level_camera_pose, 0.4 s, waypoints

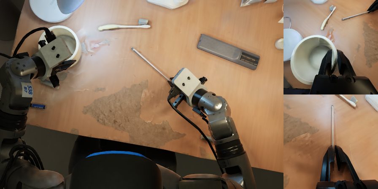R 145 841 84, -55 70 46, 64 0 77, 6. L -126 791 135, 60 74 31, 48 -2 -87, 12. Camera 852, 7 100 6, 100 -7 0
R536710271445570546564500577006 L468698284560574531548498413012

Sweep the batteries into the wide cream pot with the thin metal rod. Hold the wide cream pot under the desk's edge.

R536707271445570546564500577000 L460689269565571527541498409000
